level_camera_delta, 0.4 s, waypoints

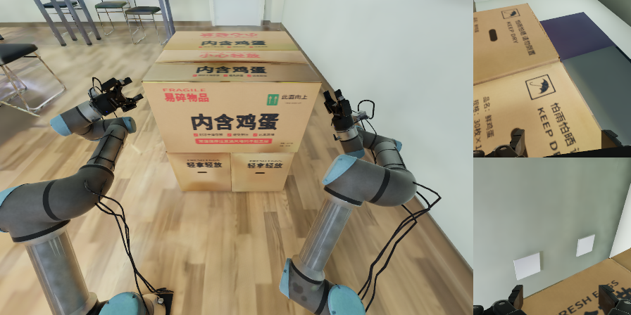R 379 370 712, -50 -76 42, -1 49 87, 88. L -407 366 730, 81 -22 55, 0 -93 -37, 87. Camera 973, 0 73 68, 100 0 0

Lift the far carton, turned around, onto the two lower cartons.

done
